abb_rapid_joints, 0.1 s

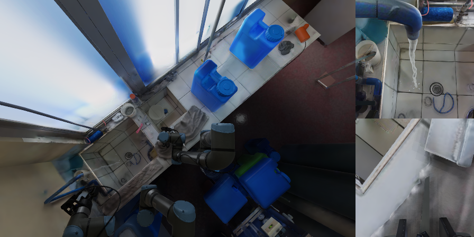R joints -44 -91 -143 -36 91 96, 329 -153 23, 0 0 -100, -77 -64 0, 36. L joints -45 -54 -111 -85 73 41, 370 376 426, 47 2 -88, 2 -100 -1, 88. Camera 216 -193 1378, 14 -12 -98, -67 -75 0
T_ROB_R: MoveAbsJ [-44.5,-90.6,-142.9,-35.5,91.4,95.9], vmax, fine, tool0;
T_ROB_R: g_MoveTo 35.5;
T_ROB_L: MoveAbsJ [-45.1,-53.7,-110.5,-84.8,73.1,40.6], vmax, fine, tool0;
T_ROB_L: g_MoveTo 87.6;

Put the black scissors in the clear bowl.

T_ROB_R: MoveAbsJ [-44.4,-90.8,-143.0,-35.5,91.4,95.9], vmax, fine, tool0;
T_ROB_R: g_MoveTo 31.6;
